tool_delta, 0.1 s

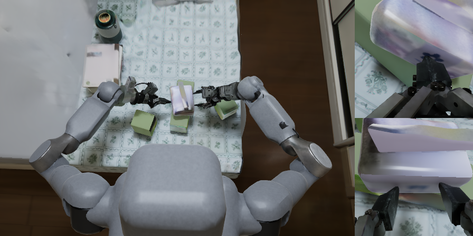R 79 1220 466, -70 71 12, -10 -26 96, 52. L -40 1223 454, 83 55 8, 36 -42 -83, 0. Camera 1353, 0 96 29, 100 0 0

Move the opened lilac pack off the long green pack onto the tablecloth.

R505498509500500500499 L503502510500500500500
